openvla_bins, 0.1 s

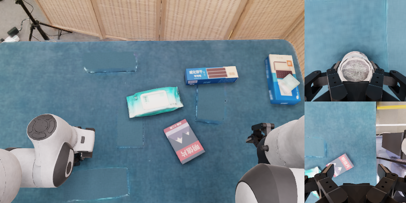R 244 143 551, 0 35 94, -6 94 -35, 85. L -266 181 849, 0 37 93, -3 93 -37, 53. Camera 880, 0 -37 -93

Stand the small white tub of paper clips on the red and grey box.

128 128 128 128 128 128 255 146 123 123 128 128 128 42
